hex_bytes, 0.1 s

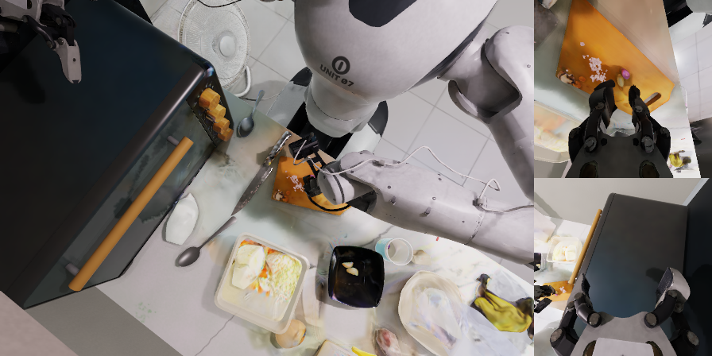R -334 338 219, -29 56 -77, -94 -2 33, 120. L 138 722 122, -7 99 14, 91 1 42, 22. Camera 771, 0 98 19, 100 0 0

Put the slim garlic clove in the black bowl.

8008008008008008000007F2806823800800800D38
